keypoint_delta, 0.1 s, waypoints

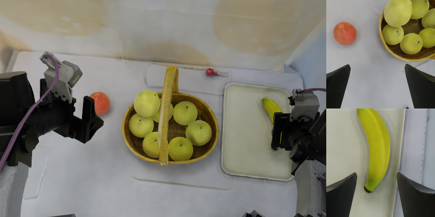R 364 790 278, 7 69 72, 100 -9 0, 62. L -171 639 262, 49 62 61, 85 -20 -48, 85. Camera 864, 2 92 40, 100 -2 0

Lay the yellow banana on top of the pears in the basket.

R500504498504501497495503497 L500485497506492502499490510
